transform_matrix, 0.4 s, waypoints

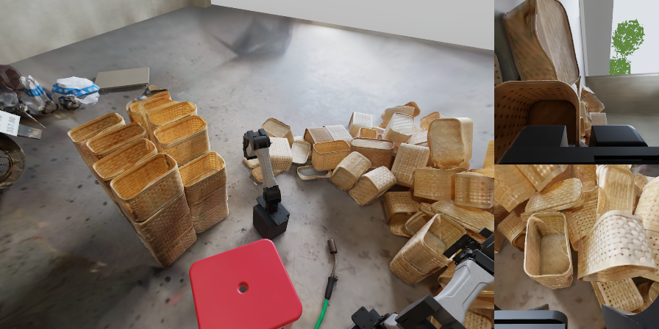R 331 -327 417, 73 1 -69, 2 -100 1, 74. L 296 743 220, 97 21 -12, 14 -7 99, 3. Camera -490 -203 1273, 37 59 -72, 85 -53 0
right matrix: 0.686 0.022 0.728 0.331 0.023 -1.000 0.009 -0.327 0.728 0.011 -0.686 0.417; gripper: 0.074
left matrix: -0.197 0.137 0.971 0.296 0.976 -0.065 0.207 0.743 0.092 0.988 -0.120 0.220; gripper: 0.003

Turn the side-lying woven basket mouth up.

right matrix: 0.686 0.022 0.727 0.331 0.023 -1.000 0.009 -0.327 0.727 0.011 -0.686 0.416
left matrix: -0.034 0.522 0.852 0.206 0.914 -0.329 0.238 0.698 0.405 0.787 -0.466 0.251; gripper: 0.000
